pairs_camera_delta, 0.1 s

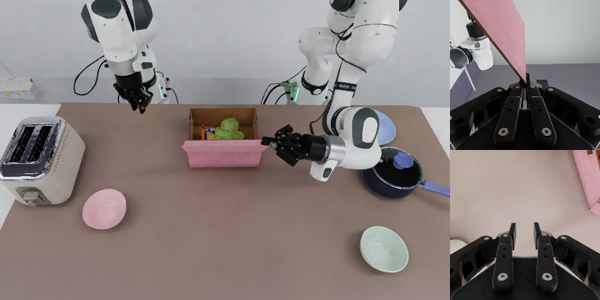R -290 -140 952, -3 59 81, 90 37 -24, 28. L 111 -24 766, -96 -13 -25, 4 82 -58, 4. Camera 900, 2 -58 -81

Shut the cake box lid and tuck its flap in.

R: position x=+0 y=+0 z=+0 grip=+1 | L: position x=+0 y=-9 z=+4 rotation rx=-4.0 ry=+0.3 rz=-0.2 grip=-4
